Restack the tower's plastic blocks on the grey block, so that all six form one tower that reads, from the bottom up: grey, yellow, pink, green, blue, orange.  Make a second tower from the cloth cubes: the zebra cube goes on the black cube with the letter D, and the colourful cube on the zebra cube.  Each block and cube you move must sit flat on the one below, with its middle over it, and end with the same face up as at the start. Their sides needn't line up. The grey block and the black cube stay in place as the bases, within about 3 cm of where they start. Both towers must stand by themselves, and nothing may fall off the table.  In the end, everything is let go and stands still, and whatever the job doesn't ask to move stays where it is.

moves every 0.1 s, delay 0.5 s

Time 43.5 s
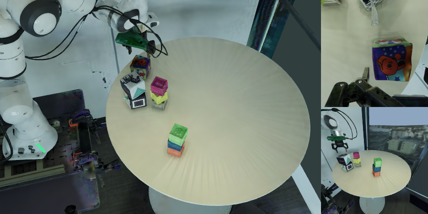C554 R477776517500600500406500533088e405646445

R498509506501495500500
R498506505500496500500
R498504505500497500500
R498502505
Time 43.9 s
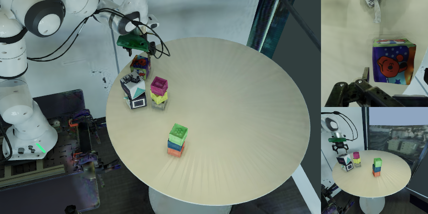C554 R477779518500600499404500529088e408648446

R498502505
R498502505
R498502504
R499502503
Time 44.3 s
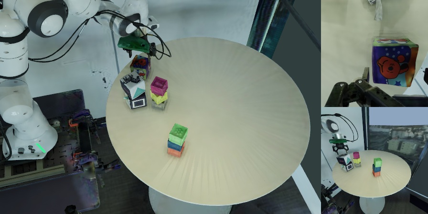C554 R477781518500600499404500527088e409648447

hold
hold
hold
hold
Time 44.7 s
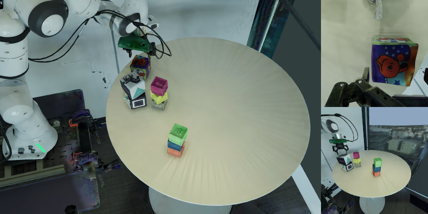C554 R476781519500600499403500526088e409649447

hold
hold
hold
hold
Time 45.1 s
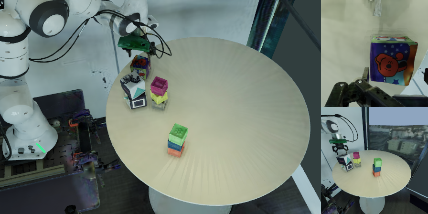C554 R476781520500600500403500525088e409649447

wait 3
R500506499501501500500
R501513497501503500500
R501520497
R499525497
R497525498
R497524498
R497520498
R498517498
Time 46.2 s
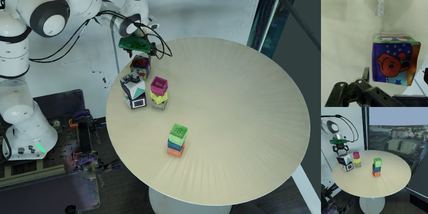C554 R477783520500600500403500526088e411650448

R498514497
R499511497
R499507497498502499460
R499504498498502499460
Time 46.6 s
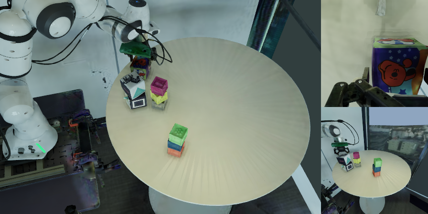C554 R477790520499600501404499526088e414652450

R499502498499502499460
R499501499499502499460
R499502498499502499460
R499502498499502499460
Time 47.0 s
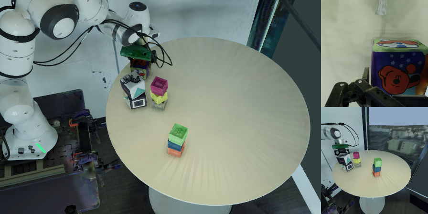C554 R477793519499600501403499526084e415654451

R499502498499502499460
R499501499
R499501499
hold
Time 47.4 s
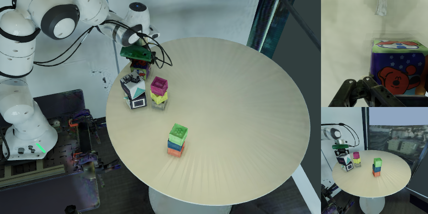C554 R477793519499600501403499526071e415654451

hold
R498491498
R497481498
R497460498500503500490
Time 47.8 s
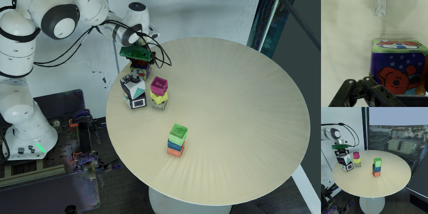C554 R477794519500600500404500528071e415654451

R497439497500506500490
R494421496499508501490
R492410495499509502490
R492429496499507503490
R491434493500507503490
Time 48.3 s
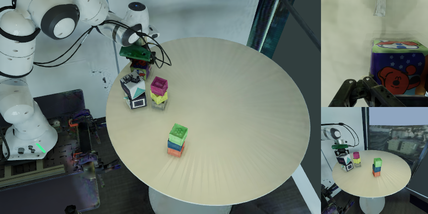C554 R478792520501600500404501528071e413652450

R491438490500507503490
R491440481500508504490
R491439474500508504490
R490448464500507503490
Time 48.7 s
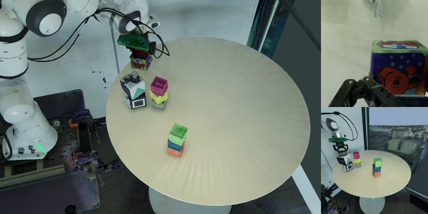C554 R479772520503600500406502535071e405647446

R488456458500507503490
R486468459500505503490
R484478455500504503490
R484483452500504503490
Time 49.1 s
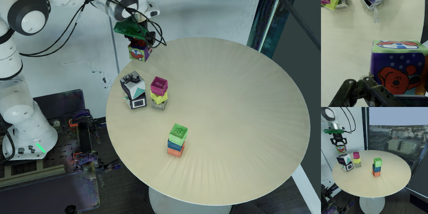C554 R478757516502600500409502542071e397642441

R483486449501504503490
R484488461501502503490
R484489461501501503490
R484490464501501503490
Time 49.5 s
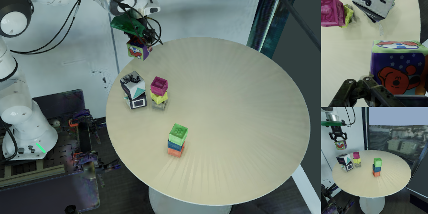C554 R479747505503600499413503550071e388639435

R484491464502501503490
R485492467502501503490
R486492472502500503490
R487494479502500503490
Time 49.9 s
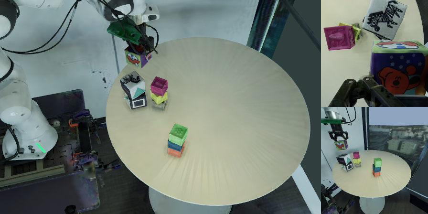C554 R478745493503600499416503555071e382638431

R488496484502499503490
R489498488502499503490
R490498489502499502490
R491498490502499502490
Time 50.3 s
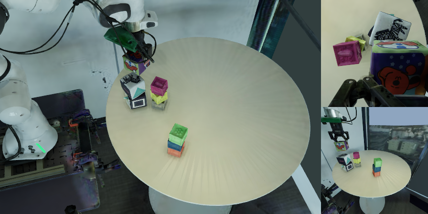C554 R476745483502600498418503558071e377637428

R492498491503499502490
R494498491503499501490
R495497494503498501490
R496495497503498500490
